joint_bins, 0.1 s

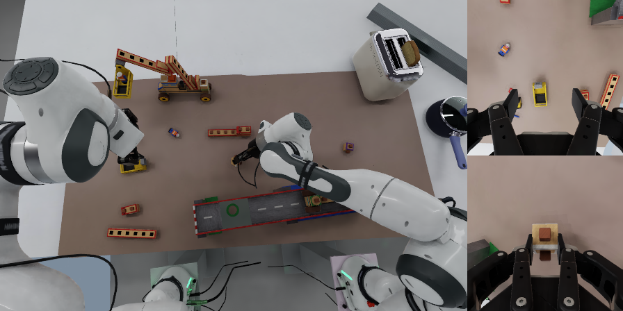R joints 18 31 21 -99 34 137 -14, 509 105 51, -16 56 -81, 41 -71 -57, 32. L joints -3 -9 -3 -100 0 91 84, 506 396 337, 0 0 -100, -100 -7 0, 68. Camera 324 140 934, 23 -2 -97, -5 -100 1

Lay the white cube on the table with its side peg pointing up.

125 127 132 125 129 133 113 0 128 128 128 128 128 128 128 199
